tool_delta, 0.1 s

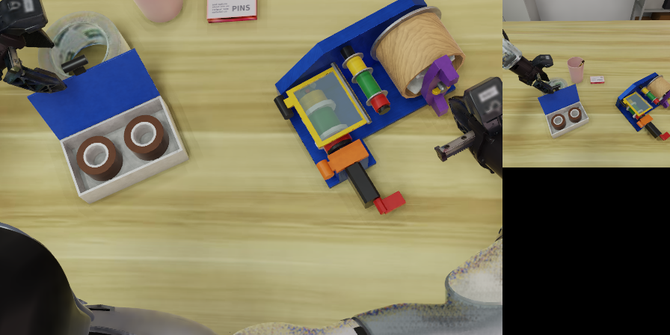R 120 795 322, -39 52 76, -89 0 -45, 0. L -339 726 372, 46 88 9, -37 10 92, 58. Camera 877, -14 94 31, 99 14 0

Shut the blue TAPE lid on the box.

R500500500 L497500499501498499499
